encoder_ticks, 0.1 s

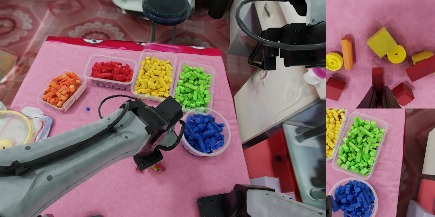R joints -12 77 99 -83 -5 -10, 280 -277 313, 48 -1 -88, -1 -100 0, 98. L joints -52 98 60 -53 0 17, 174 9 39, -1 1 -100, -94 -35 1, 9. Camera 66 12 560, 43 -15 -89, -14 -99 9
1907,2930,3172,1103,1987,1932,98,1454,3163,2729,1446,2048,2246,9

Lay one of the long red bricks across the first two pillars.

1907,2930,3172,1103,1987,1932,98,1525,3096,2834,1318,2035,2128,2
